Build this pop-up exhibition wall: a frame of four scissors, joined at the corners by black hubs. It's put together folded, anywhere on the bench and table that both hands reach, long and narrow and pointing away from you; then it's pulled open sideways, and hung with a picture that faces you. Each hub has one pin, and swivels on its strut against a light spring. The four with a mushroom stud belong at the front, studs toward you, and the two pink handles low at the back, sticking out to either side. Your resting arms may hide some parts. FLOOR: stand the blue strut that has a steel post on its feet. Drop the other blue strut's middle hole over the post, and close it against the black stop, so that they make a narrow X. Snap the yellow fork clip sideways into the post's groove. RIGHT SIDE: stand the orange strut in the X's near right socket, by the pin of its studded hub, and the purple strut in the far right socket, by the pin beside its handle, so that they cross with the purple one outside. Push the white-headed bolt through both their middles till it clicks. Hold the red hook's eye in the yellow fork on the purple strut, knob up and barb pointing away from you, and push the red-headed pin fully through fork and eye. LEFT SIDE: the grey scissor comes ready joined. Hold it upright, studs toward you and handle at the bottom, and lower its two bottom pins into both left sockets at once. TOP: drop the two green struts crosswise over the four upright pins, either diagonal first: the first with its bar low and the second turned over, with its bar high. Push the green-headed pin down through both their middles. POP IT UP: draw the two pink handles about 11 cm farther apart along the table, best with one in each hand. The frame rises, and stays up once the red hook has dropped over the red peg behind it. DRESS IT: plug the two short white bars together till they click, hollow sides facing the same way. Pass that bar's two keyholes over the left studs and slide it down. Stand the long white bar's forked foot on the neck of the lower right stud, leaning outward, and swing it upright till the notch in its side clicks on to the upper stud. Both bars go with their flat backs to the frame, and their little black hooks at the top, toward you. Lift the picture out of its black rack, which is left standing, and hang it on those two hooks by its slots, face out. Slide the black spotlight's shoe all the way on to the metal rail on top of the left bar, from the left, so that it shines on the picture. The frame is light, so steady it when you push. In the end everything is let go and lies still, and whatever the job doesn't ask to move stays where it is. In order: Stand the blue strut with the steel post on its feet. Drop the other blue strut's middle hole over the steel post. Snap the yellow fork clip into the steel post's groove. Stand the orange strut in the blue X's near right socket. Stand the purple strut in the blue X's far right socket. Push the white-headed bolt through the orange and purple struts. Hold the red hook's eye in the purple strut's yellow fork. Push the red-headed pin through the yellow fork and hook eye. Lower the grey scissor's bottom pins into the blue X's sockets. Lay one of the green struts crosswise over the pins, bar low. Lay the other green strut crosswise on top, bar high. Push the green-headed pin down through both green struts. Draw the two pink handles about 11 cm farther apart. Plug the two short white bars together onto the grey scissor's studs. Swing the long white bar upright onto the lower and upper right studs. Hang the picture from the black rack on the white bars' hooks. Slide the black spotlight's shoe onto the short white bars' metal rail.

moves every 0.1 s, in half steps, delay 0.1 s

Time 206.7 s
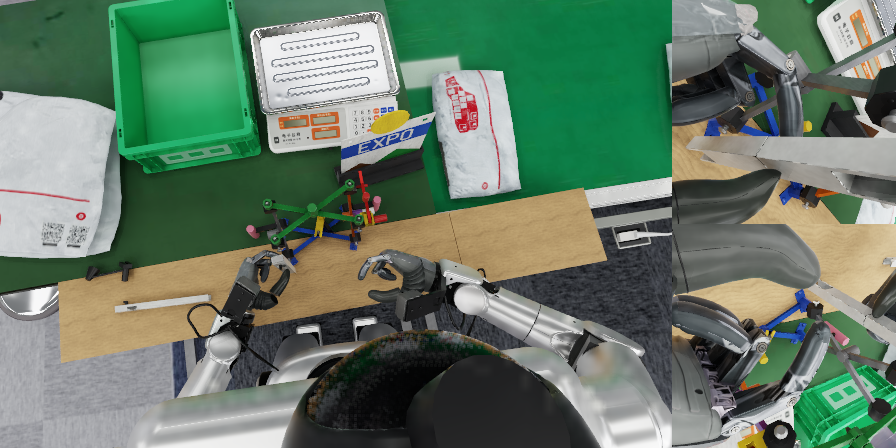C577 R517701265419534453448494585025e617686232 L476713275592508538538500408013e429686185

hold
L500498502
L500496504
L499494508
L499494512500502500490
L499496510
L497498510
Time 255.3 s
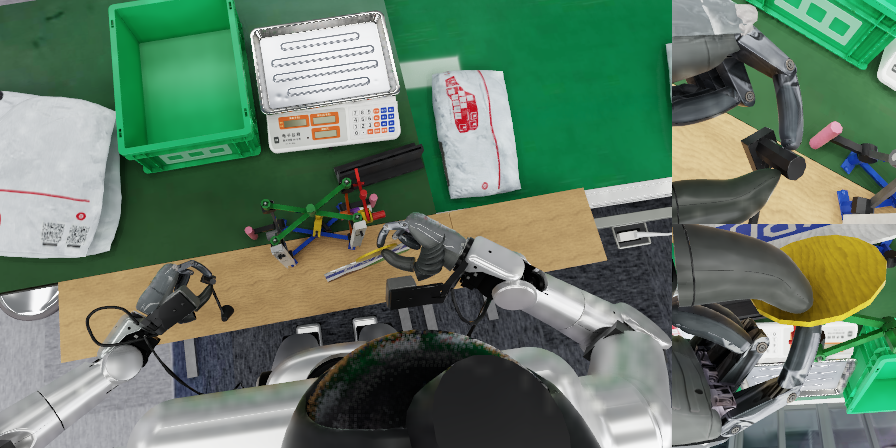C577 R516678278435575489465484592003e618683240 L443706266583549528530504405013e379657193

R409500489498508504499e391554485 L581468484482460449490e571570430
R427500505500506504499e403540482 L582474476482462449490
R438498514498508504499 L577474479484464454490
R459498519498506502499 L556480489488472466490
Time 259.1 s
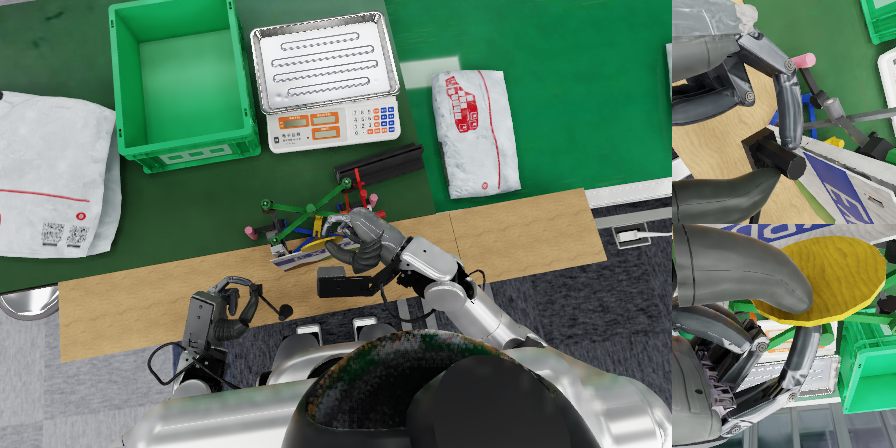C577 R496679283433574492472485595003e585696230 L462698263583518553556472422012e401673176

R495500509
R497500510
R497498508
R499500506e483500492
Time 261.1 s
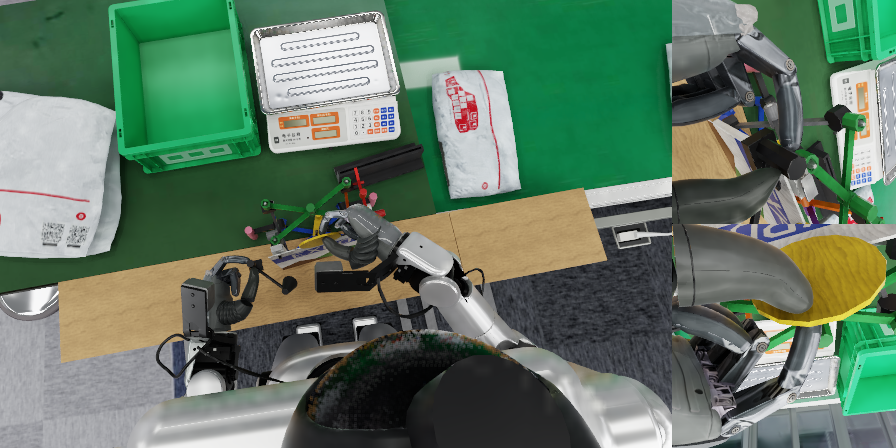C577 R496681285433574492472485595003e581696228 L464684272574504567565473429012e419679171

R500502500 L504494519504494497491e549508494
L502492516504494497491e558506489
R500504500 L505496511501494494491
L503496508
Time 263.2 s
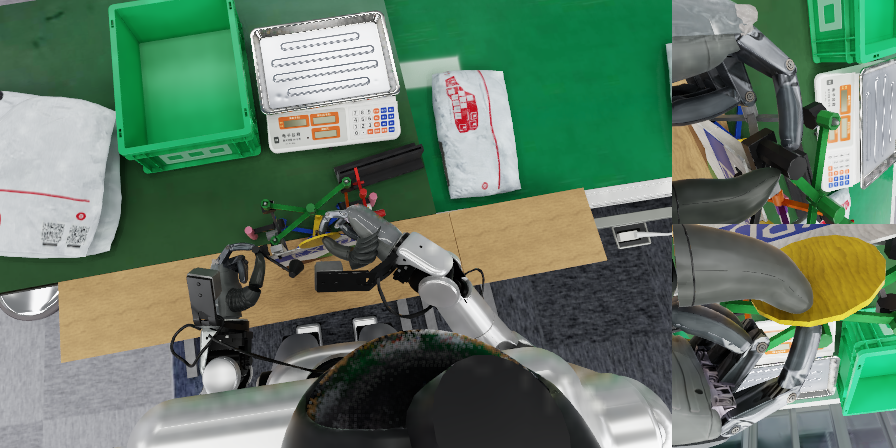C577 R495681285433573492473485595003e581696228 L466682278570499571568473432012e440680169

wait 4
L504500500
L506500501498502502491
L506500501
L506496503
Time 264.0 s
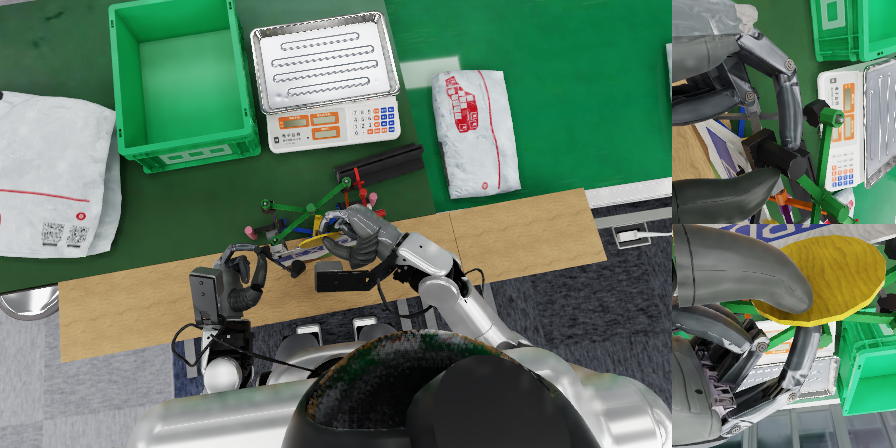C577 R495681285433573492473485595003e581696228 L467682278571500571568472432012e440680169

L510496503
L512496503
L516498504
L500500500500500500491
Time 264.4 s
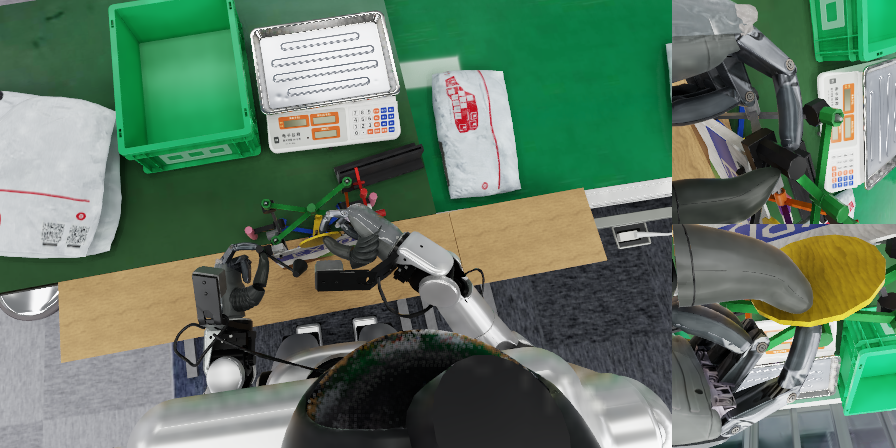C577 R496681285433573493473485595003e581696228 L468682278570501572569473433012e441680169

R499502496 L500500500
R499502496
R499502496
R499502496
R499502496
R499502496 L500500500
R499502496 L498498500
R499502496 L496498500
R499502496 L496498500
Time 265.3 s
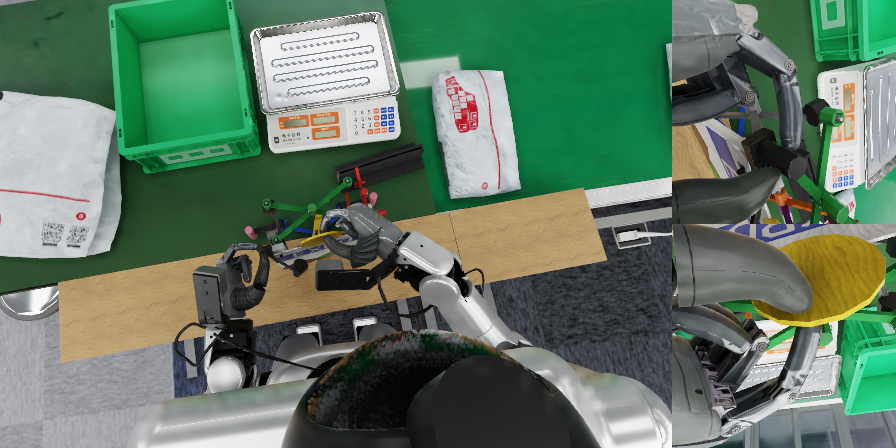C577 R496681285433573493473485595003e581696228 L468682278570501571569473433012e441680170

L494496499
L494496499
L494498501
L494500499
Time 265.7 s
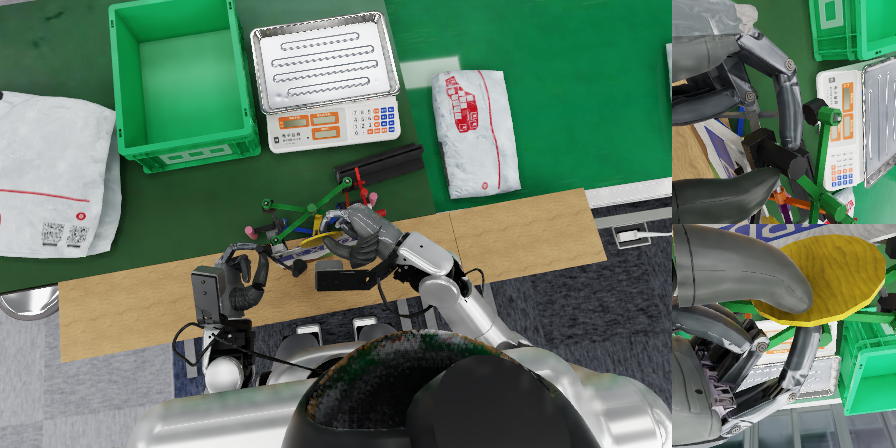C577 R496681285433573493473485595003e581696228 L468682278571501571568473432012e441680169

L496500500
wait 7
L502500500
L504500502502498500491
L508500503
L512500501502500500491
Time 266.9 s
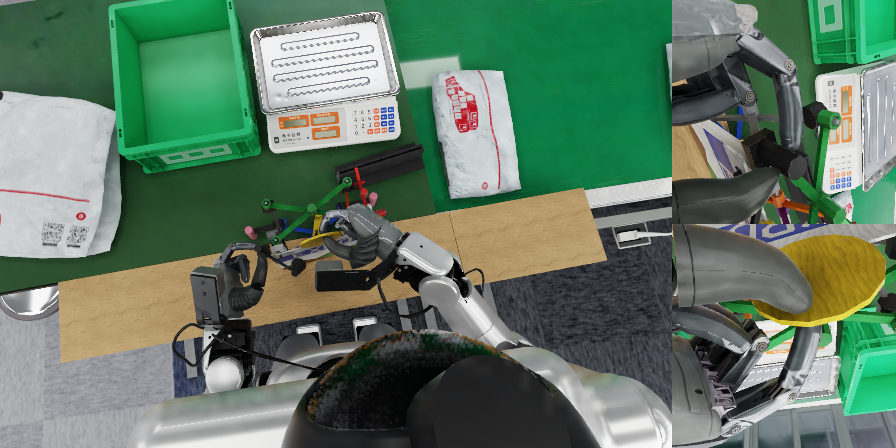C577 R496681285433573492473485595003e581696228 L467682278570501572569473433012e441680169

L512498503
L516498504
L515498506
L512500503
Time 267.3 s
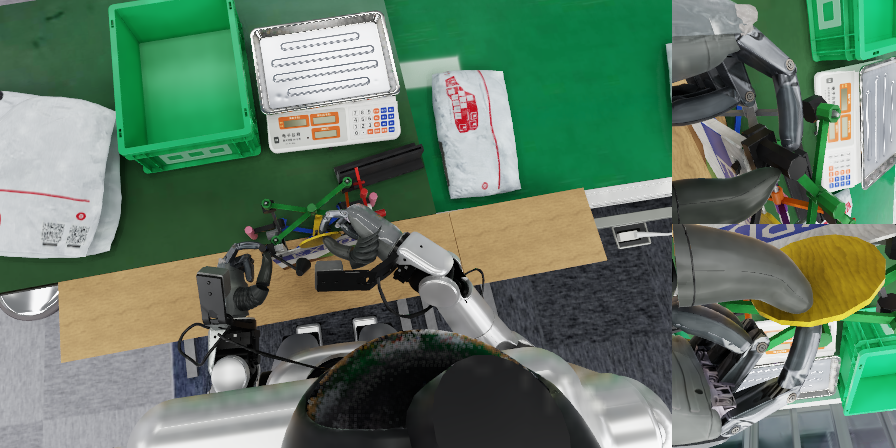C577 R496681285433573492473485595003e581696228 L470682279570500572569474433012e443680170

Re500500500 L506498503e497502506
L508498503
Re500500502 L508500503e493504507
Re500500502 L506500503e483506510
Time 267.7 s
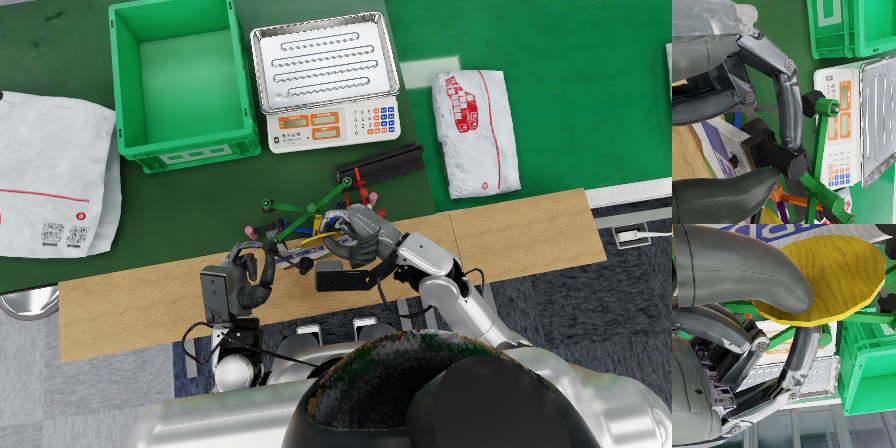C577 R496681285433573492473485595003e581696228 L471682279569500572570474433012e442681171

L508498503
Re500500502 L506498503e493504507
L506500503
Re500500502 L504500502e489504509
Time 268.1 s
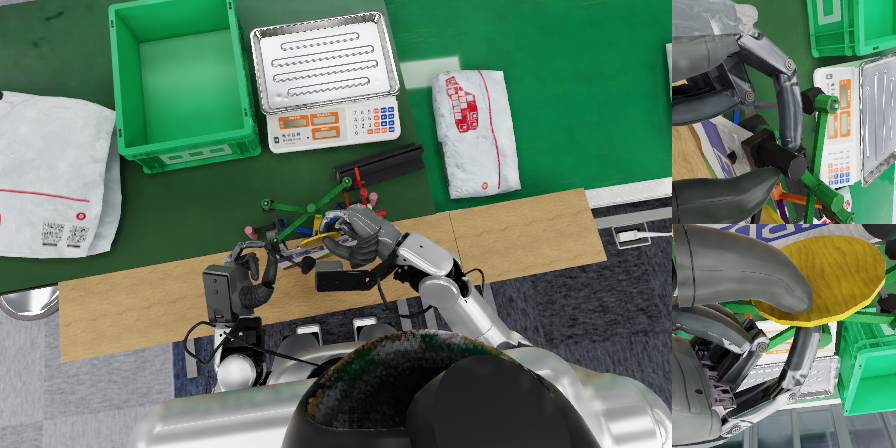C577 R496681285433573492473485595003e581696228 L471682279569500572569474433012e441681172

Re498500502 Le478506511
L508498503
Re500500502 L508498503e487506510
L510498503
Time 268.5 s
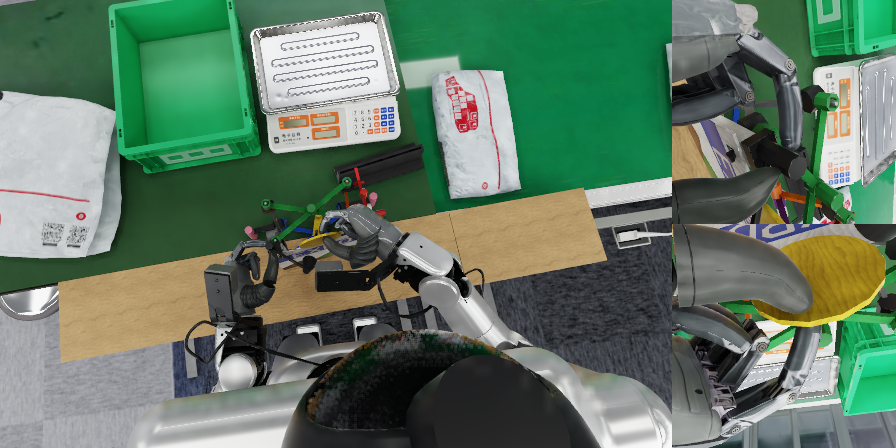C577 R496681285433573492473485595003e581696228 L472682280569500572569474433012e439682173

L506500503
Re498500502 Le489504509
L506500501
Re500500502 L506498501e484504512
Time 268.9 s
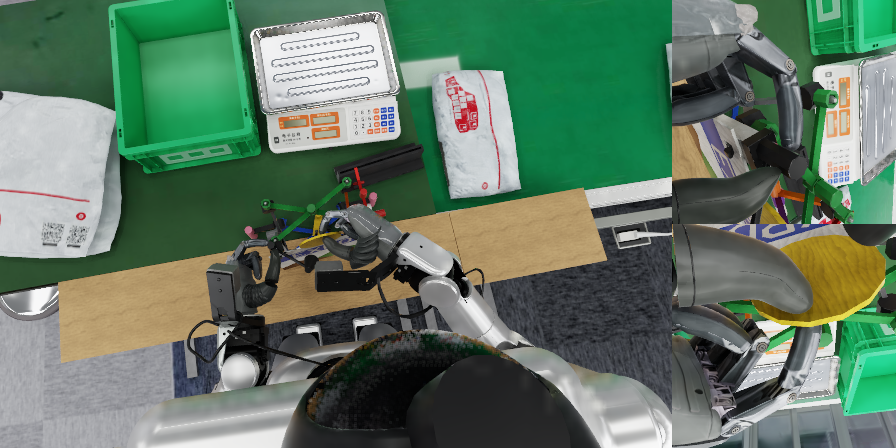C577 R496681285432573492473485595003e581696228 L473682280569500572570474433012e437683175

L506500501
L500500500500500500491
hold
hold
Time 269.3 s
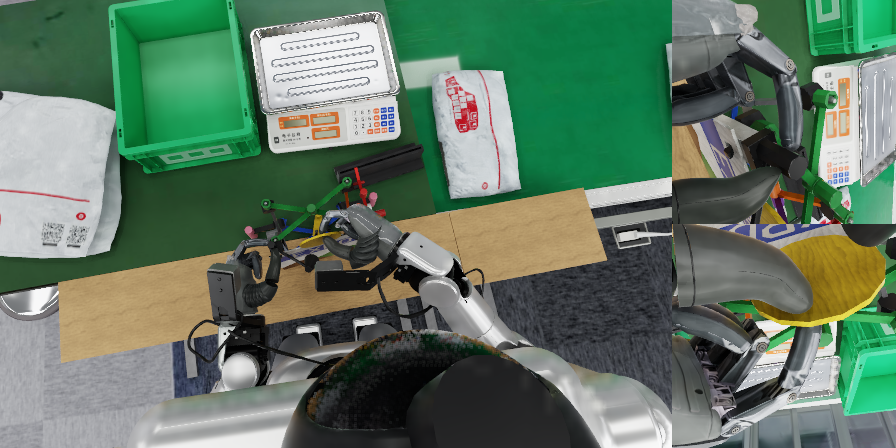C577 R496681285432573492473485595003e581696228 L473682280569500572570474433012e436683176

hold
R500502500498500498523 L502500500500500500522
R500502500498500498523 L502500500500500500522
R500498500500500500514 L502500500500500500515
R500492502
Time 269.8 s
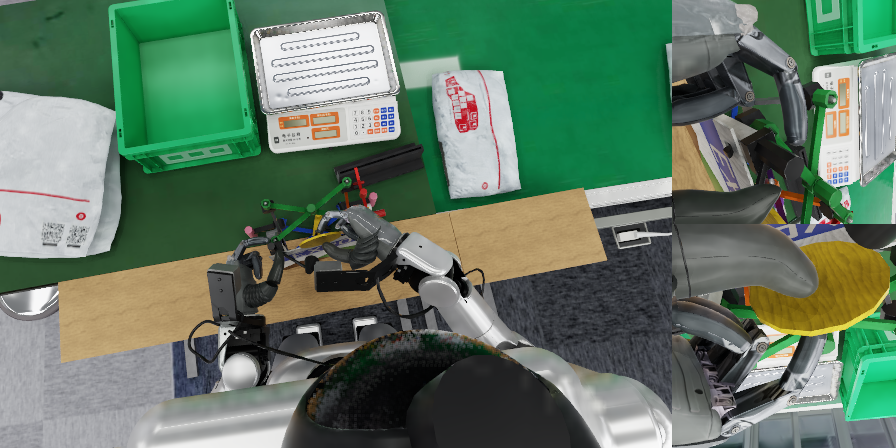C577 R496682285434574492473486595018e581696228 L473682280569500573570474433026e436683176

R500494502
hold
hold
R504494500 L497500496
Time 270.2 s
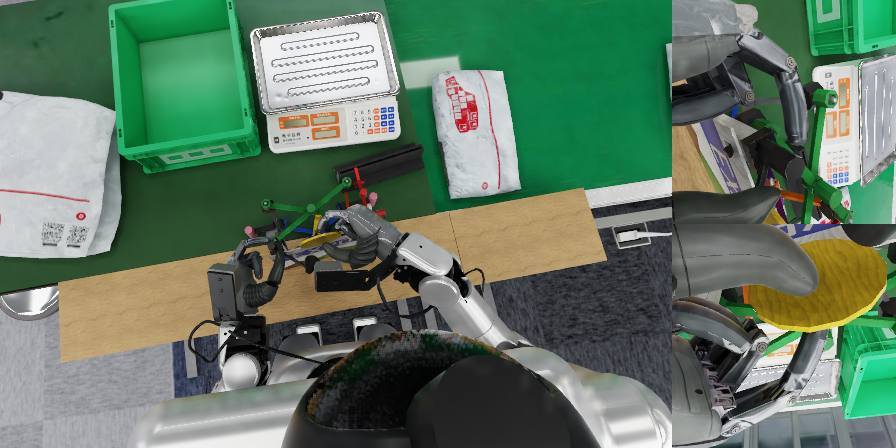C577 R496681285433574492473486595018e581696228 L473682280569500572570474434027e436683175

R508490501 L491500493
R520480504 L480500481
R530470506 L471500470e514478449
R547468508502500500512 L457500460500502500512e514468435
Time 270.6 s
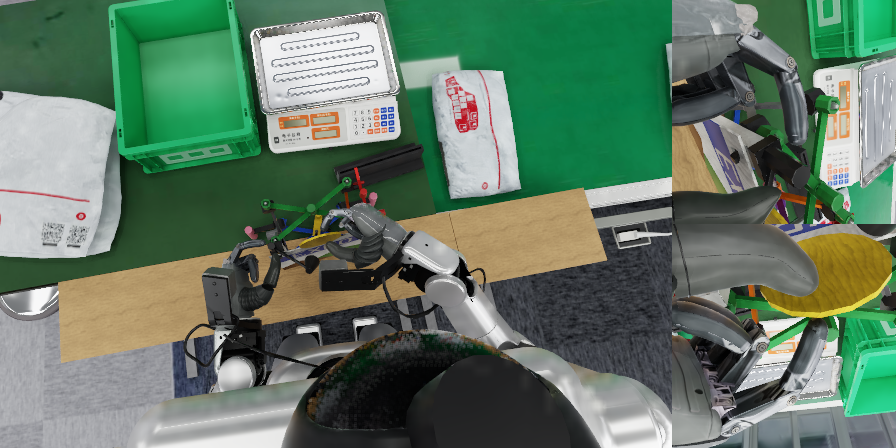C577 R499677285433574491472486595018e582696228 L469681277569500572570476433027e434681172

R561470510502500500512 L447502453498500498512
R571482513500502498515 L445500459498498500510
R571490511500502498512e529500492 L450500466498500502506
R560496507500502498507e526500489 L459498473e490476465
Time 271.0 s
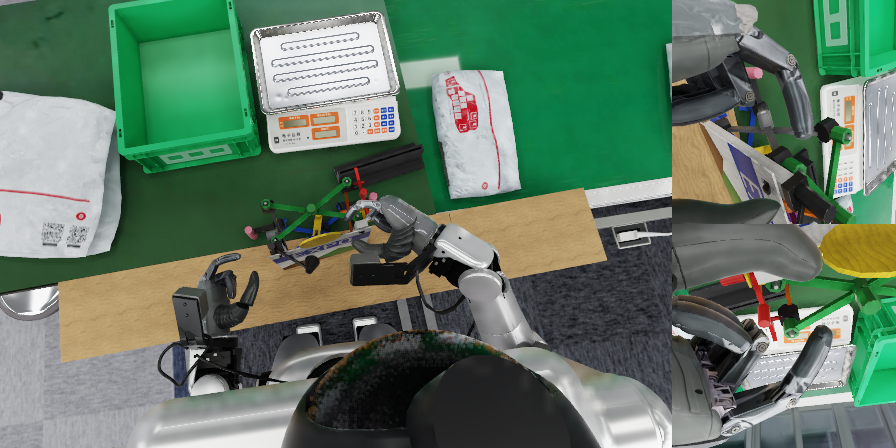C577 R513672287433574492472486595036e587696229 L459681270569499573570474433039e432676162

R550496506500500500507 L472500480e505480472
R544498505500500498506 L483500488
R537500507 L487498492
R530500504 L489498493
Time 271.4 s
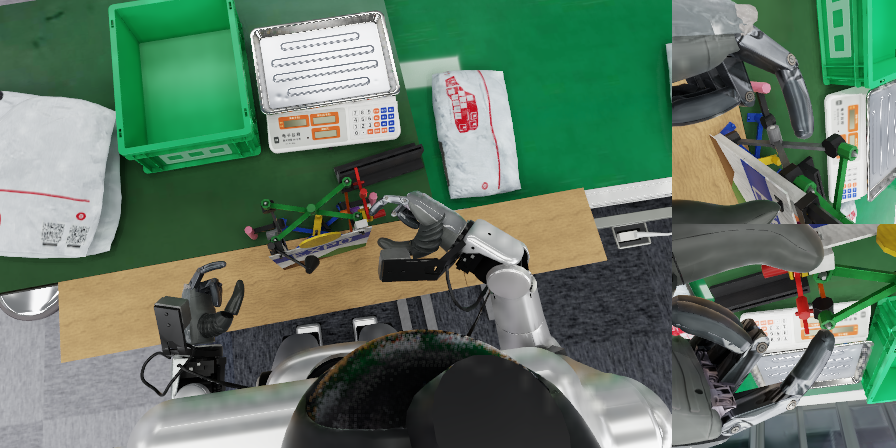C577 R520671288433574492473485595039e592695228 L455681267569500572570474433039e431673158

R524502503 L491500493
R518502502 L495500495
R514502500e524496503 L496498498
R514500500e526494503
